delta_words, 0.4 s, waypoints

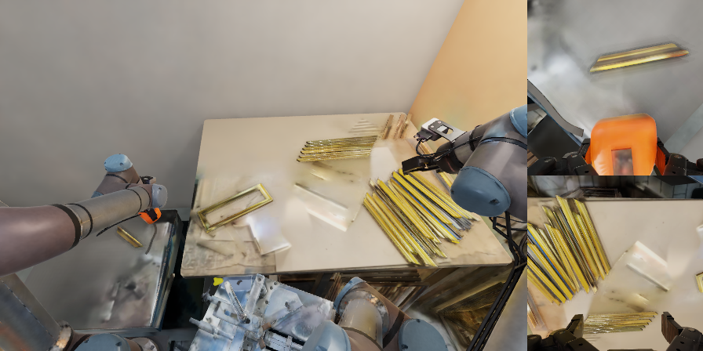R 421 508 457, -2 87 49, -100 0 -3, 88. L -502 888 569, 0 100 -1, -71 1 71, 69. Camera 940, -1 75 66, 100 2 0

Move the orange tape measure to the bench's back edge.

L down 26 close 40
